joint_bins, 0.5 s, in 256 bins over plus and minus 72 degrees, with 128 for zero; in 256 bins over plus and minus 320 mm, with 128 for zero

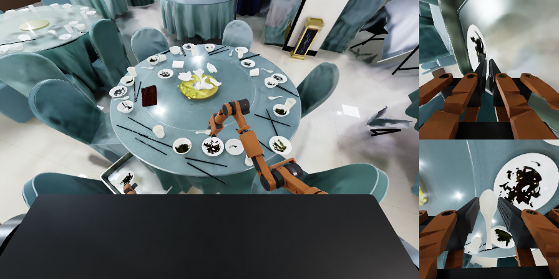R joints 139 -107 -104 -57 3 85 99, 567 -10 117, 34 19 -92, -91 -19 -37, 32. L joints -75 -89 99 -52 78 39 -29, 332 575 -225, 45 54 -71, -51 -50 -70, 4. Torso joints 27. Base. Camera 58 -1 823, 54 -1 -84, 0 -100 1

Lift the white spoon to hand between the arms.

130 131 120 128 135 129 133 77 122 130 133 144 134 126 112 0 128 128 128 128
